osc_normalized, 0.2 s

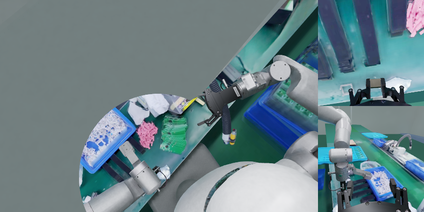R 263 -104 339, 15 99 -7, 98 -14 14, 71. L 185 124 29, 0 -1 -100, 13 -99 1, 20. Camera 184 81 1032, 21 -14 -97, -55 -83 0

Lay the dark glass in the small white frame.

[0.000, 0.000, 0.000, 0.000, 0.000, 0.000, -1.00, -0.012, 0.022, 0.003, -0.005, 0.003, -0.224, 0.54]
